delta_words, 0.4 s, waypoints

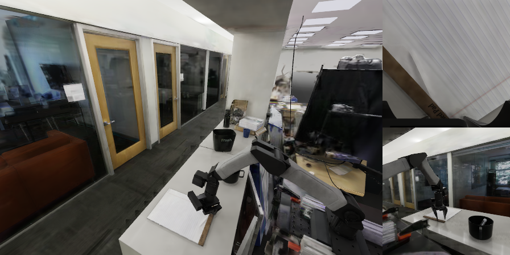R 126 709 573, -14 99 -2, -47 -5 88, 53. Camera 728, 1 39 92, 100 -2 0

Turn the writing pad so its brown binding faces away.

R right 9 down 25 near 13 tipnear 1 cw 12 tipright 3 close 9
